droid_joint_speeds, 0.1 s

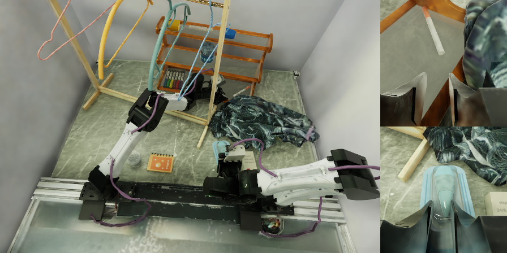R joints 92 61 24 -32 71 68, 147 -137 102, 95 12 -30, 12 -99 1, 22. L joints -37 153 108 33 34 6, 503 -156 40, 35 -92 -17, -93 -36 1, 30. Camera -181 -15 841, 52 2 -85, 6 -100 1

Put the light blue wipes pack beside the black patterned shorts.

[0.22, 0.92, 0.03, 0.03, -0.06, 1.67, 0.80, 0.00, 0.00, 0.00, 0.00, 0.00, 0.00, 0.66]
